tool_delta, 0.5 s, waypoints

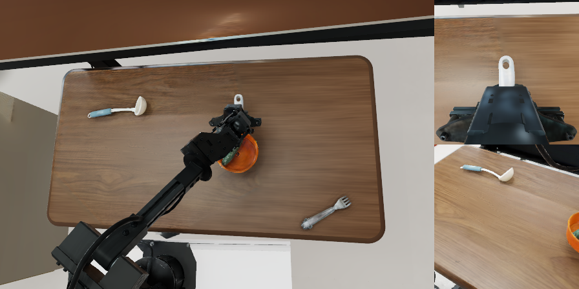R -80 652 190, 2 88 47, 100 1 -6, 18. Camera 711, -18 96 20, 98 19 0

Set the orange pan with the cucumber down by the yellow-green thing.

R449541476487501523482
